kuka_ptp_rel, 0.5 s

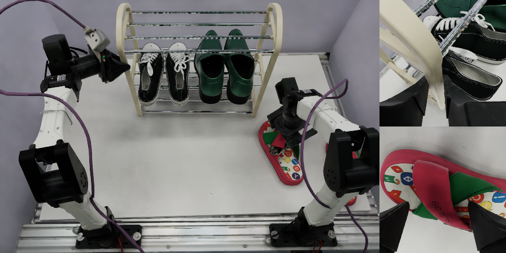R joints 7 99 70 -53 18 70, 327 -283 68, 16 -29 -94, -90 -44 -1, 87. L joints 11 96 85 -12 64 23, 457 244 307, 56 -81 -17, -83 -56 -4, 19. Camera -144 44 952, 50 0 -87, -1 -100 -1

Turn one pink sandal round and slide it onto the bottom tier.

R: PTP_REL {A1 -0.03, A2 0.06, A3 -0.07, A4 0.19, A5 0.71, A6 0.25}
R: GRIP(17.3)
L: PTP_REL {A1 0.02, A2 0.42, A3 0.61, A4 -0.87, A5 -0.11, A6 0.51}
L: GRIP(70.2)
